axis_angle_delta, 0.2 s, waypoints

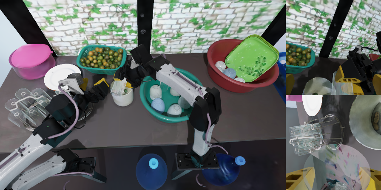R 337 56 246, 17 73 -66, -5 -67 -74, 53. L 265 154 346, 93 -36 0, -34 -87 36, 93. Camera -147 -27 854, 55 -3 -84, -4 -100 0

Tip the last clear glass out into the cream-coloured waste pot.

right position: 0.0 3.2 -0.8; rotation: 0.34 0.94 0.02 9.2; gripper: 1.2
left position: 1.4 -0.9 -2.4; rotation: 0.58 -0.81 0.11 9.1; gripper: 9.4
